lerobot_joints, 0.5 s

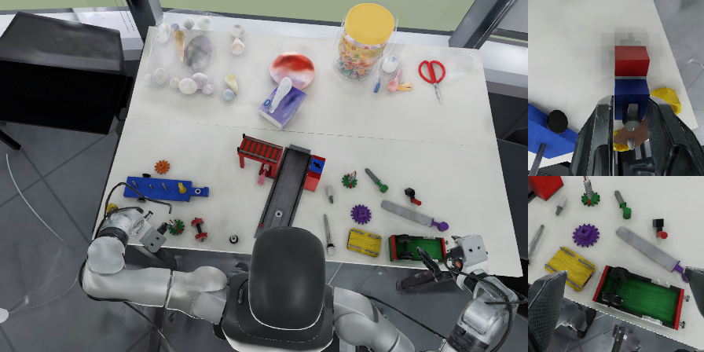R joints 40 -61 -74 -9 42 43 73, 166 -360 185, 73 31 -61, 38 -92 -1, 86. L joints -55 111 -87 -1 20 -20 -35, 175 392 35, 13 24 -96, -86 51 1, 20. Camera -41 37 993, 39 2 -92, 9 -100 2
{"right_j1.pos": 40.3, "right_j2.pos": -61.4, "right_j3.pos": -73.7, "right_j4.pos": -9.3, "right_j5.pos": 42.0, "right_j6.pos": 43.1, "right_j7.pos": 72.7, "right_grip.pos": 100, "left_j1.pos": -55.3, "left_j2.pos": 110.5, "left_j3.pos": -87.5, "left_j4.pos": -0.8, "left_j5.pos": 20.2, "left_j6.pos": -20.4, "left_j7.pos": -34.5, "left_grip.pos": 23}

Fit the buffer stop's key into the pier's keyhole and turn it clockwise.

{"right_j1.pos": 40.3, "right_j2.pos": -61.4, "right_j3.pos": -73.7, "right_j4.pos": -9.3, "right_j5.pos": 42.0, "right_j6.pos": 43.1, "right_j7.pos": 72.7, "right_grip.pos": 100, "left_j1.pos": -58.5, "left_j2.pos": 115.3, "left_j3.pos": -83.8, "left_j4.pos": -1.8, "left_j5.pos": 17.6, "left_j6.pos": -26.4, "left_j7.pos": -39.8, "left_grip.pos": 7}
